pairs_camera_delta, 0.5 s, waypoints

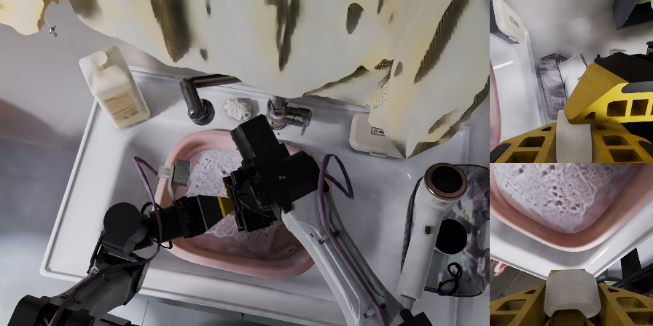R -14 71 902, -37 24 90, 29 95 -13, 35. L -27 72 908, 95 -28 10, 6 -13 -99, 19. Camera 1085, 0 -31 -95

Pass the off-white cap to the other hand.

R: position x=+1 y=-1 z=+1 rotation rx=+0.7 ry=+1.0 rz=-0.3 grip=+11 | L: position x=-1 y=-1 z=-1 grip=-2
